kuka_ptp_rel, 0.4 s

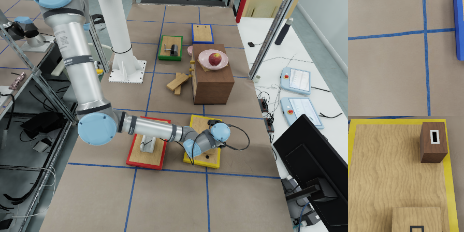R joints 76 -76 63 -51 146 -52, 604 -677 82, 4 26 -96, 99 -14 0, 61. L joints -89 -87 -100 -81 -130 5, 458 829 232, -5 10 -99, -7 -99 -10, 88. Camera 415 -1131 1006, -2 57 -82, 100 5 1

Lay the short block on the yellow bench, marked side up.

R: PTP_REL {A1 -0.19, A2 0.24, A3 -0.75, A4 0.77, A5 -0.09, A6 0.31}
R: GRIP(20.0)
